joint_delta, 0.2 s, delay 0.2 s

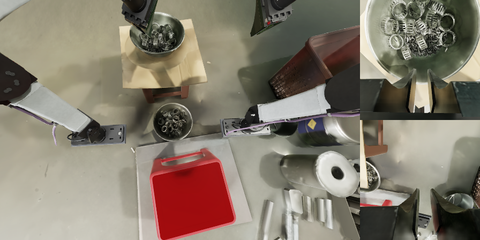R joints 1 82 84 -68 -7 -14, 294 -293 399, 40 13 -91, 29 -96 -1, 18. L joints -37 98 94 -57 -2 -2, 319 77 384, 41 -27 -87, -56 -83 -1, 19. Camera -94 7 740, 25 -6 -97, -7 -100 4

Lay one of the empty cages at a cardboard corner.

R520509524507528558499 L511510534507516521499
